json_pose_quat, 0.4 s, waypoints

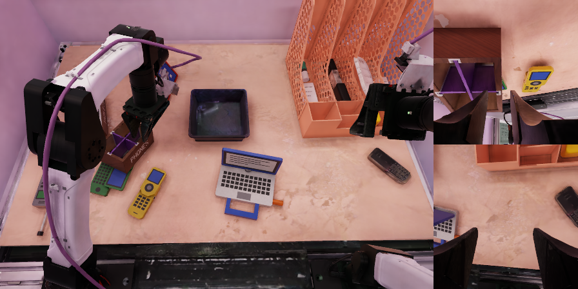R 280 -321 208, 60 10 -80, -1 -99 -13, 68. L 348 212 84, -21 9 -97, -45 -89 1, 28. Camera -24 18 701, 48 -1 -88, -1 -100 0
{"right": {"position": [0.280, -0.321, 0.208], "rotation": [0.061, -0.947, 0.023, -0.313], "gripper": 0.068}, "left": {"position": [0.348, 0.212, 0.084], "rotation": [0.022, -0.967, 0.229, 0.112], "gripper": 0.028}}

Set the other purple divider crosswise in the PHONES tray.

{"left": {"position": [0.347, 0.214, 0.056], "rotation": [0.025, -0.968, 0.229, 0.102]}}
